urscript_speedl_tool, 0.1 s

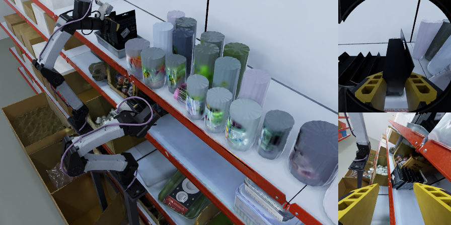R -182 874 975, -35 27 90, 75 -50 44, 67. L -262 611 1329, 74 31 60, 63 0 -78, 31. Camera 1118, 0 67 75, 100 0 0

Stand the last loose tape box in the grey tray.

speedl(in_tool([0.000, 0.000, 0.000, 0.00, 0.00, 0.00]), a=5) # right
rq_move(72) # right
speedl(in_tool([-0.058, -0.007, 0.009, 0.06, 0.27, 0.09]), a=5) # left
rq_move(255) # left
